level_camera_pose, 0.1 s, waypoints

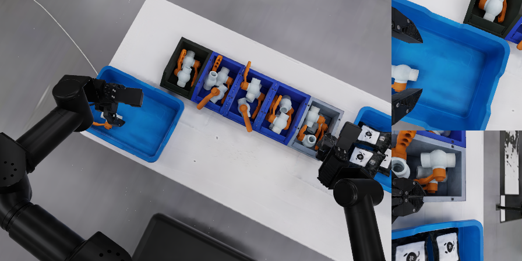R 448 1340 235, 25 82 52, 90 0 -43, 3. L -236 1315 327, 21 98 0, -13 3 -99, 84. Camera 1410, 0 98 19, 100 0 0
R612835309525582552590500457003 L441829332521598500487503401084

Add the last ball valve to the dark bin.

R612836308525582552590500457000 L436830329520598497478502402085
